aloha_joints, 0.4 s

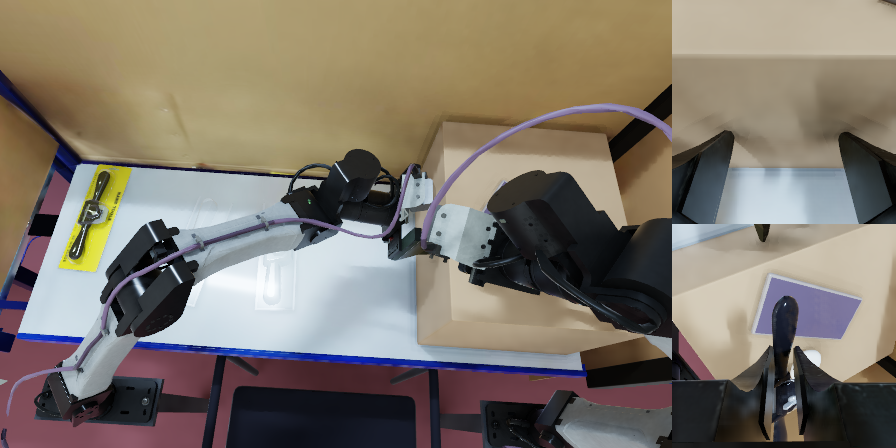R joints 51 83 108 -87 13 -33, 211 -226 328, 46 22 -86, 89 -20 42, 15. L joints -53 136 108 11 36 11, 321 -173 156, 0 -97 -24, -100 0 -1, 87. Camera 1 -5 860, 40 0 -91, 6 -100 3
[-0.922, 2.365, 1.883, 0.184, 0.628, 0.194, 1.00, 0.893, 1.448, 1.888, -1.524, 0.221, -0.580, 0.18]

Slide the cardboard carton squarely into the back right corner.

[-0.965, 2.417, 1.949, 0.194, 0.611, 0.191, 1.00, 0.924, 1.456, 1.898, -1.514, 0.233, -0.550, 0.00]
